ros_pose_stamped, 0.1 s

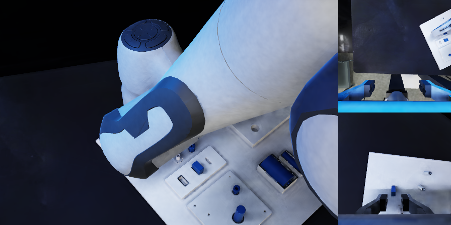R 535 -36 56, 3 0 -100, 55 -83 1, 25. L 321 258 307, -4 0 -100, 0 -100 0, 78. Camera 128 27 750, 54 -13 -83, -23 -97 0
right_pose: {position: {x: 0.5349, y: -0.0361, z: 0.0563}, orientation: {x: 0.958, y: 0.288, z: 0.013, w: 0.003}}
right_gripper: {position: 0.0247}
left_pose: {position: {x: 0.3207, y: 0.2576, z: 0.3070}, orientation: {x: 1.000, y: -0.002, z: -0.020, w: 0.002}}
left_gripper: {position: 0.0780}

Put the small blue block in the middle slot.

right_pose: {position: {x: 0.5334, y: -0.0341, z: 0.0512}, orientation: {x: 0.956, y: 0.292, z: 0.000, w: 0.000}}
right_gripper: {position: 0.0264}
